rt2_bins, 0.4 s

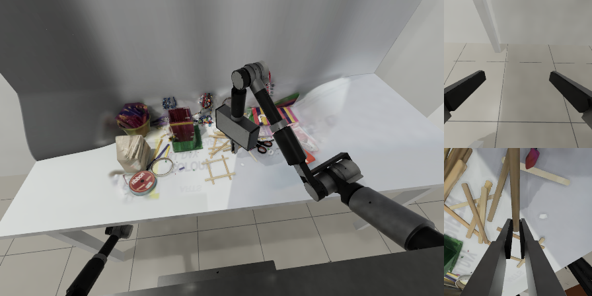R 586 -107 46, 0 0 -100, -80 -60 0, 7. L 654 411 -385, 75 0 -66, 0 -100 1, 82. Base. Head -7 50. Camera 143 -9 611, 63 -7 -77, -12 -99 0

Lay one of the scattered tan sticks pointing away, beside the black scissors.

0 118 118 130 128 128 150 255 128 128 128 128 128 128 0 128 128 128 128 128
